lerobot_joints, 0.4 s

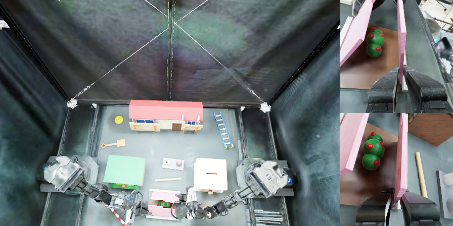R joints 33 16 35 -81 43 89, -102 -51 40, 36 68 -64, 87 0 49, 3. L joints -35 15 55 -28 -50 -11, -177 80 45, -20 -90 -40, -94 7 32, 4. Camera -216 4 1238, 43 -1 -90, 2 -100 2
{"right_j1.pos": 32.7, "right_j2.pos": 16.0, "right_j3.pos": 35.4, "right_j4.pos": -81.3, "right_j5.pos": 42.9, "right_j6.pos": 88.7, "right_grip.pos": 5, "left_j1.pos": -34.6, "left_j2.pos": 15.0, "left_j3.pos": 54.8, "left_j4.pos": -27.8, "left_j5.pos": -49.8, "left_j6.pos": -10.5, "left_grip.pos": 6}

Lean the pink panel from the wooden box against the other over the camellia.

{"right_j1.pos": 32.9, "right_j2.pos": 16.1, "right_j3.pos": 34.8, "right_j4.pos": -81.0, "right_j5.pos": 43.0, "right_j6.pos": 88.2, "right_grip.pos": 0, "left_j1.pos": -32.6, "left_j2.pos": 16.0, "left_j3.pos": 55.7, "left_j4.pos": -23.0, "left_j5.pos": -51.1, "left_j6.pos": -17.2, "left_grip.pos": 0}
